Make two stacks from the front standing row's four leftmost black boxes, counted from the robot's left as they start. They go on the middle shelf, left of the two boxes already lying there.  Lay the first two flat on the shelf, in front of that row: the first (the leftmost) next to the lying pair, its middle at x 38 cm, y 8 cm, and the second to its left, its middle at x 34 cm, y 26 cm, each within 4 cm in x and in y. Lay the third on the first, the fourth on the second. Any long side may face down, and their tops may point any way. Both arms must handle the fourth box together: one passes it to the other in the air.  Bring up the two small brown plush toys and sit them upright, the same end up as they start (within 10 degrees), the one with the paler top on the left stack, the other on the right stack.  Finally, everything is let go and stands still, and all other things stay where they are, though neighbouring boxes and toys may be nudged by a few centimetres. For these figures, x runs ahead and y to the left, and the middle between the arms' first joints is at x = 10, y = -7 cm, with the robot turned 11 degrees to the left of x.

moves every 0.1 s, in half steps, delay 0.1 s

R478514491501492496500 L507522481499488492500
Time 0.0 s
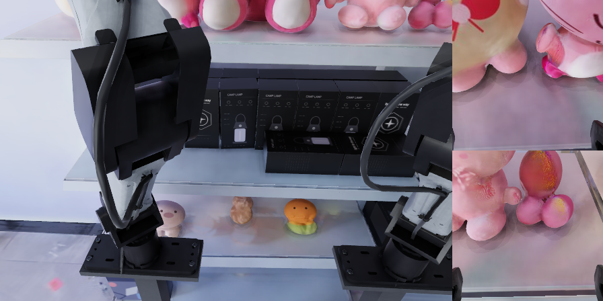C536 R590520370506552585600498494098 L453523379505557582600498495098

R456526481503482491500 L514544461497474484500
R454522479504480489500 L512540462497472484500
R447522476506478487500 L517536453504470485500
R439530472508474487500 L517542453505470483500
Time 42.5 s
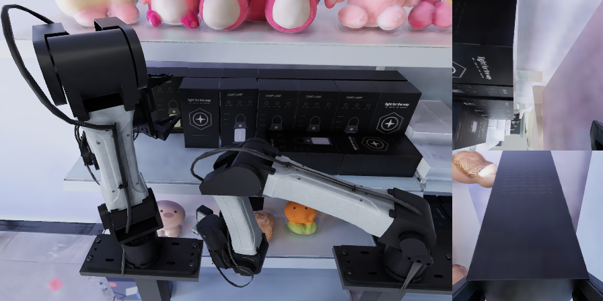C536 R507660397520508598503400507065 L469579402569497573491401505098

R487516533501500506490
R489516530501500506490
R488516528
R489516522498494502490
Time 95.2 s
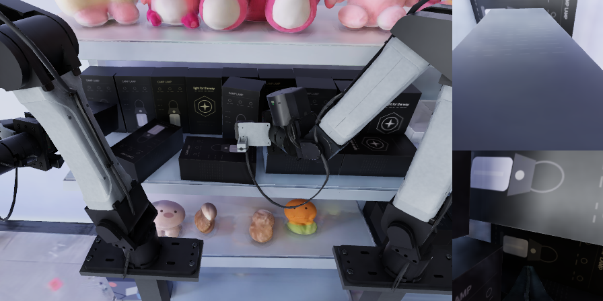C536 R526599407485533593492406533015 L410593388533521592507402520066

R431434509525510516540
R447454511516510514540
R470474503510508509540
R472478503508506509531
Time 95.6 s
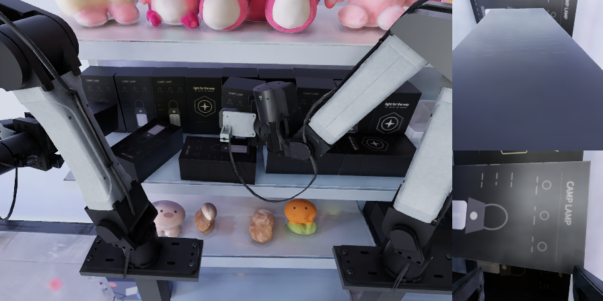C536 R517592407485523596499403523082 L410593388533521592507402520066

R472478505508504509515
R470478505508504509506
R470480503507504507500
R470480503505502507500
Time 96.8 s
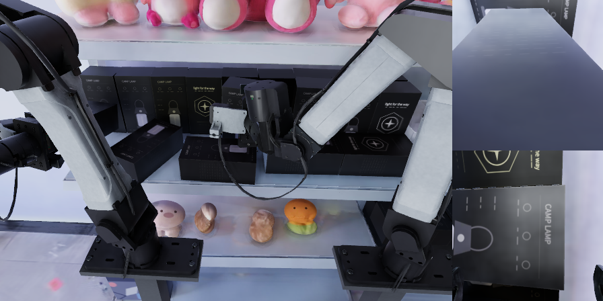C536 R512589407484518597503402519097 L410593388533521592507402520066

R492494501
R498496500
hold
hold
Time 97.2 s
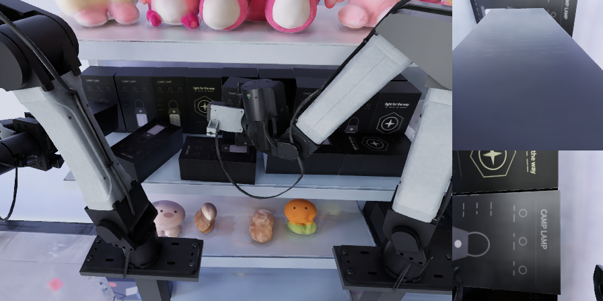C536 R511588407484517597504402518097 L410593388533521592507402520066

hold
R500504526502494500500
R500504553504488501500
R506518562496488503500
R509528555488488502500
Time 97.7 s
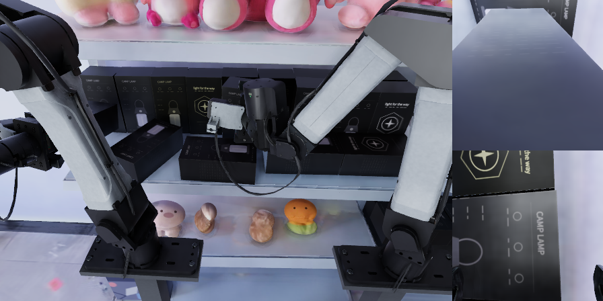C536 R512589413484515598507402517097 L410593388533521592507402520066

R502520534485490507500
R499510520482492511500
R497518509485494509500
R499524504489496508500
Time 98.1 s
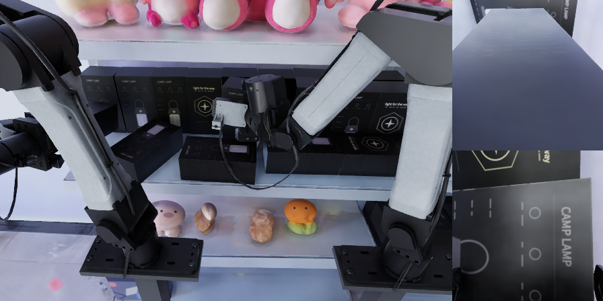C536 R513593417482524595508404526097 L410593388533521592507402520066

R500526502491496508500
R500534502488496504500
R509554494484496499500
R518576485479496495500
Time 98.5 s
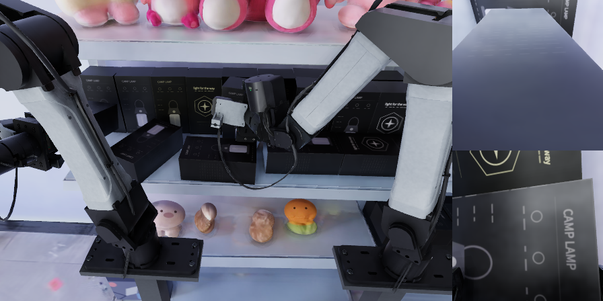C536 R512593417481524595512404526097 L410593388533521592507402520066

R520584485477496494500
R522592484474496492500
R518578475480498489500
R513560466484498488500
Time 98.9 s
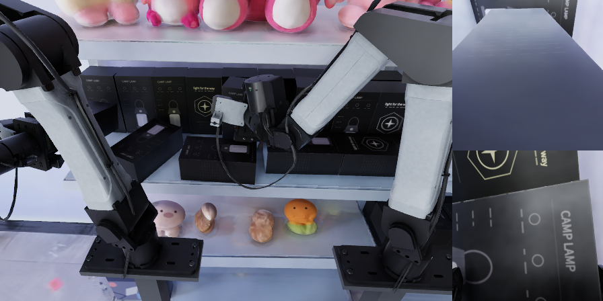C536 R512593418480523595516405527098 L410593388533521592507402520066

R514560461486500486492
R517558457488500488492
R516546461488506488490
R515536465486510486494
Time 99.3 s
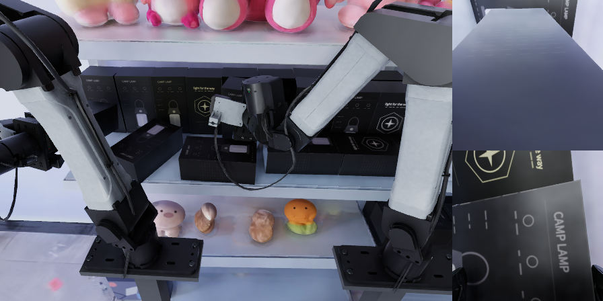C536 R511592415482521596517405524089 L410593388533521592507402520066

R518536459483518483492
R521538452485522480494
R522538448485522480492
R526540449485522480495
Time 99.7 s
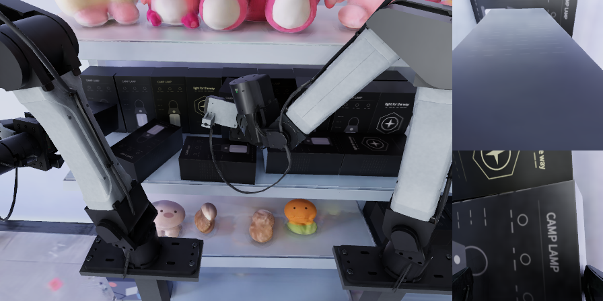C536 R509591410491526596513405527080 L410593388533521592507402520066

R527540455485522482493
R530538459487522484494
R532550462485522484492
R533564464483522484494
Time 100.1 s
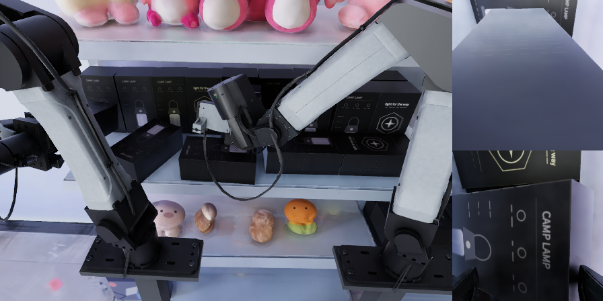C536 R508591403501531595509405531072 L410593388533521592507402520066

R529568465484520488492
R529572469484520490494
R529576469482516489493
R529580469480516489495
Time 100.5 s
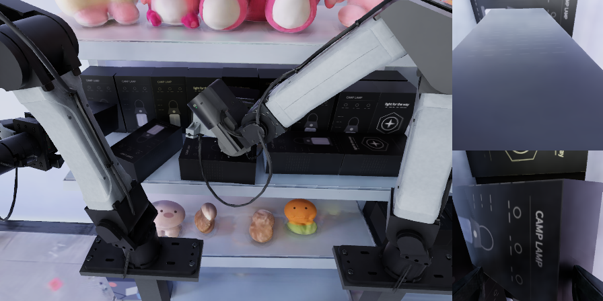C536 R507592398511532594509406532064 L410593388533521592507402520066

R530584471480514489492
R526586473478514491494
R521556466481508497507
R507510458489502506510
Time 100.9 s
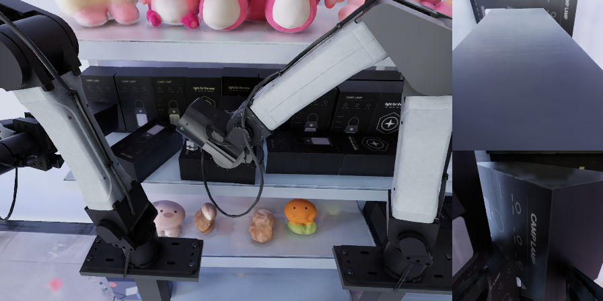C536 R511599393521536591501407537060 L410593388533521592507402520066

R496476464494500511516
R485454468500500512511
R480438477502502514516
R480428479504502513511
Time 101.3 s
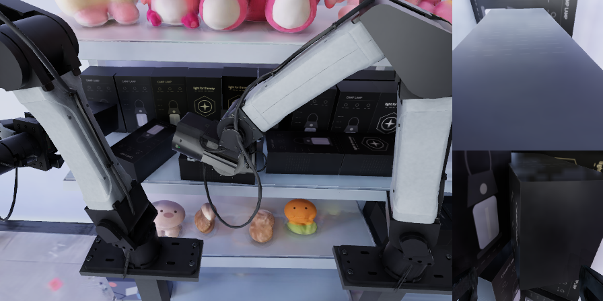C536 R510597387521540589499409541081 L410593388533521592507402520066

R481422481504500512516
R482416479505500507511
R495444495505500505506
R506472509505502507500
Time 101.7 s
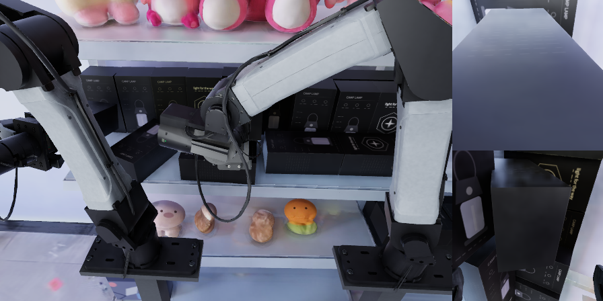C536 R506588384520540589498409541097 L410593388533521592507402520066

R519494517
R527500516501502494500
R535504517500502488500
R534500513498502490500
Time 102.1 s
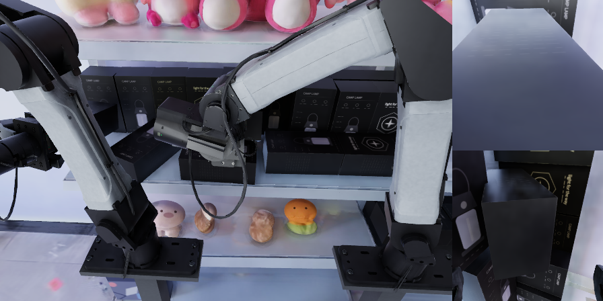C536 R505589385519540590502408540097 L410593388533521592507402520066

R526496512501502494500
R518492511502502500500
R514490514502502502500
R514490514502502502500
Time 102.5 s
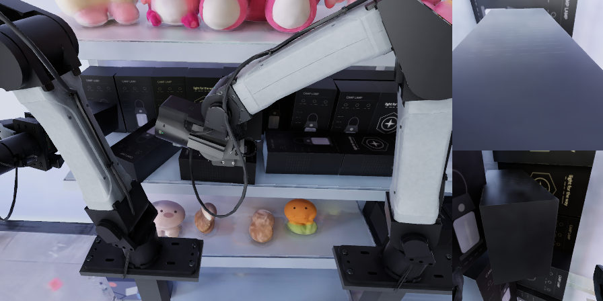C536 R504589387518539590504408539097 L410593388533521592507402520066

R518492511
R521494507
R525494506499502494500
R525494506499502494500
